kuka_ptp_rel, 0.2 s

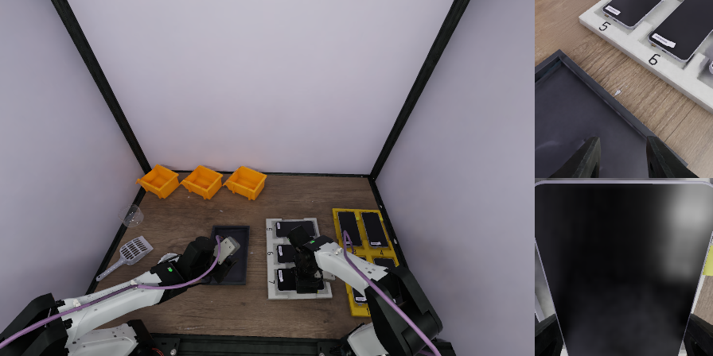R joints 30 87 48 -47 -2 117, 213 -172 36, 3 6 -100, -100 -6 -4, 76. L joints -43 71 32 -1 3 2, 252 67 108, 53 -55 -64, -72 -69 0, 30. Camera -83 -48 859, 69 0 -73, 2 -100 1

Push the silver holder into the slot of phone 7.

R: PTP_REL {A1 0.23, A2 0.05, A3 0.19, A4 -0.15, A5 0.30, A6 -0.15}
R: GRIP(34.9)
L: PTP_REL {A1 0.04, A2 -0.02, A3 0.02, A4 -0.07, A5 0.03, A6 0.05}
L: GRIP(30.0)
